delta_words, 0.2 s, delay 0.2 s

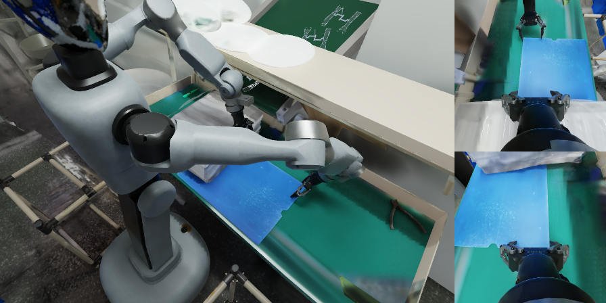R 321 907 584, -35 92 20, 64 8 76, 102. L 95 797 763, 27 94 -22, -63 0 -78, 102. Camera 912, 1 75 67, 100 -1 0

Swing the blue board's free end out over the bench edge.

R left 16 down 7 near 20 tipnear 1 ccw 1 tipleft 1 L right 0 tipaway 0
